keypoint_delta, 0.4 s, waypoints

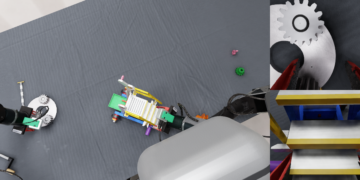R 84 874 94, -78 55 30, 37 0 93, 72. L -443 900 73, 17 98 -5, -24 -1 -97, 59. Camera 923, 0 97 23, 100 0 0

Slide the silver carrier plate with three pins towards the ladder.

R500500500515500537485500462 L502509501499500499502499499
